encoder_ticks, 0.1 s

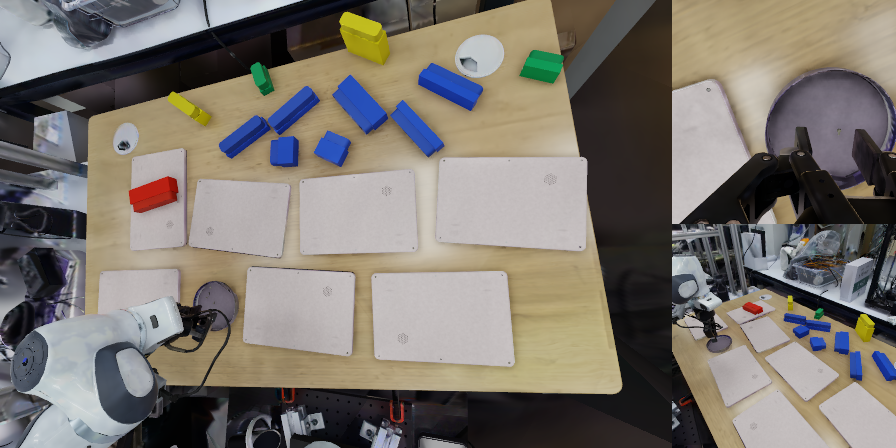R joints 27 1 16 -155 3 158 57, 305 287 60, 0 4 -100, 30 95 4, 37. Camera 459 -199 700, 9 28 -95, 7 -96 -28
2350,2063,2235,290,2078,3851,2700,37

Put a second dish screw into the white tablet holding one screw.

2356,2132,2232,353,2027,3825,2731,37
